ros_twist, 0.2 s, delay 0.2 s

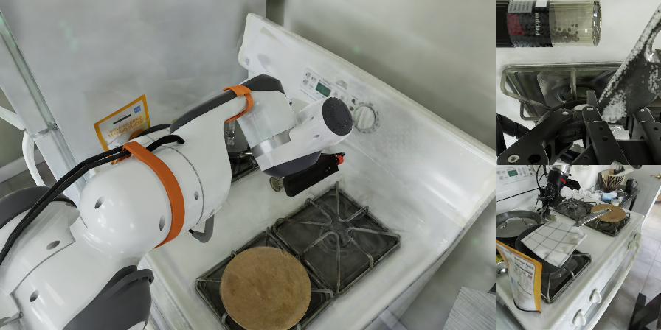R 742 171 89, 5 58 -81, -99 12 2, 25. Camera 288 -301 791, 44 51 -74, 76 -65 0

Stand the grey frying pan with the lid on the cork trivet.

twist: {linear: {x: -0.002, y: -0.001, z: -0.002}, angular: {x: 0.00, y: 0.00, z: 0.00}}
gripper: {position: 0.000}
